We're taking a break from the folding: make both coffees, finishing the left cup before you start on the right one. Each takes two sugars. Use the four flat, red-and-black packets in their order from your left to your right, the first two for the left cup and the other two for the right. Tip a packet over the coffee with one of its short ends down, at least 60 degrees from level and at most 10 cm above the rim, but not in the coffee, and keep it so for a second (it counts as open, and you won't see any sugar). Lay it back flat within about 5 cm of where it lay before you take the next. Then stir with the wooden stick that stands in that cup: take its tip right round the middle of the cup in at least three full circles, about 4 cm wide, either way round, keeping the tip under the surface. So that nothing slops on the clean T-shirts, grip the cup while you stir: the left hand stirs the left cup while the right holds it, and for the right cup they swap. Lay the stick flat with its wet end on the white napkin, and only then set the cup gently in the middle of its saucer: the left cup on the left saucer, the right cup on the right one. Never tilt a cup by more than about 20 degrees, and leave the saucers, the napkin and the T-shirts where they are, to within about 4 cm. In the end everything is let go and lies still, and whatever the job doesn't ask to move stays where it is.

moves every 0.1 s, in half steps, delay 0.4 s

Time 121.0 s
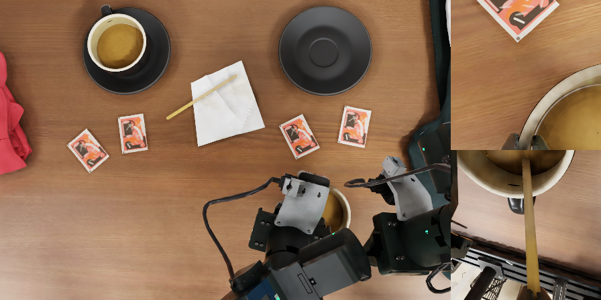C583 R536646228457584468590543492004 L514666246513583555597502475010

R498476500504500497497 L500500500500500500525
R498454500507502496497 L500498500500500500525
R495436503515504493497 L500498500500500500518
R489426508523508491497
R484426503528510486497 L500478502505500493500
R483428495531514483497 L500460502507498486500
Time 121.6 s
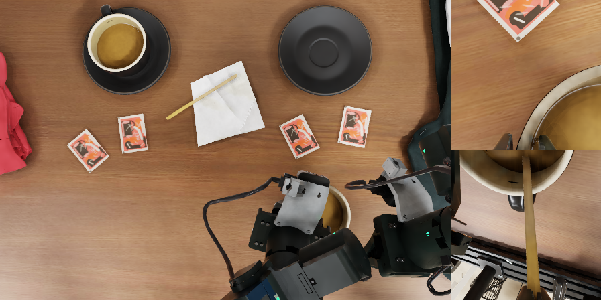C583 R537644227457584468590543492004 L514666246513583554597502475033

R490448500535518480497 L488438502509498484500
R500466508538522478497 L479418506510496481500
R504482518536524478497 L459416511509494486500
R506494517530524477497 L443426510504492491500
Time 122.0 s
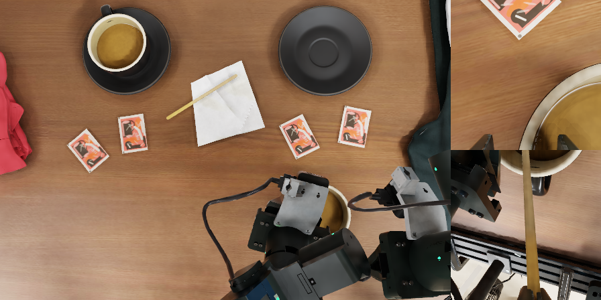C583 R534633225460590481592540497004 L513666245512583554597502475033

R509506512522524477497 L444440508503494495500
R498514519522522477497 L444442508501496496500
R488520529524522479497 L442442506502496498500
R482520532525522481497 L442442506502496498500
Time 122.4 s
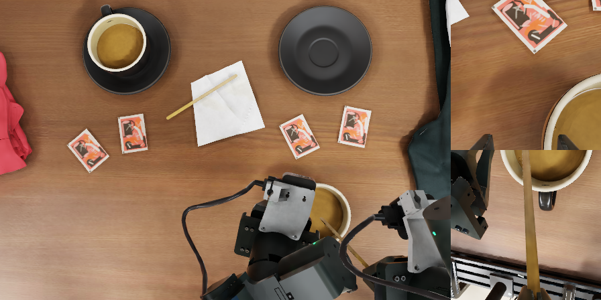C583 R532627226466594503594535500004 L507655246515580558598497478033

R474526540526524478497 L444438508501496496500
R463530549528524478497 L442434508501496496500
R462536551526526478497 L449430511505496495500
R462540553526526476497 L450428517507496492500
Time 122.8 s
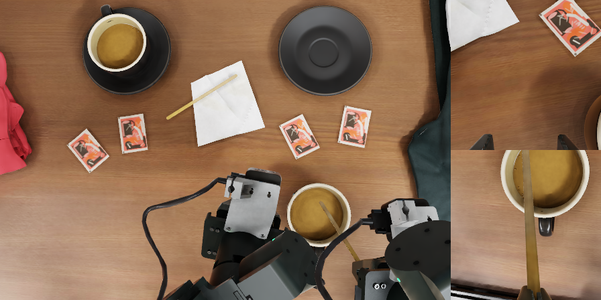C583 R528629228472594517596528499004 L496647246512581557598498483033

R459538558528526478497 L446430517509496492500
R461534555528524478497 L446438517507498492500
R461532555530524479497 L444448516507500492500
R453526559535524480497 L438456515507500494500
